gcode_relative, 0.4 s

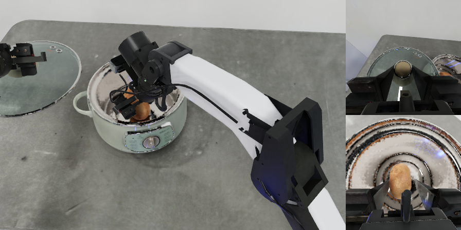R 412 131 84, 33 34 -88, 72 -69 0, 69. L 382 368 233, 79 15 -59, 18 -98 0, 45. Camera -34 -1 616, 61 6 -79, 10 -99 0

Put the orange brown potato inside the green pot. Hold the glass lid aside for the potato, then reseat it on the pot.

T1 G91 G1 X-0.6 Y-0.1 Z1.9 A0.0 B-0.1 C0.0 S68.6
T2 G91 G1 X0.0 Y0.0 Z0.0 A0.0 B0.0 C0.0 S24.6
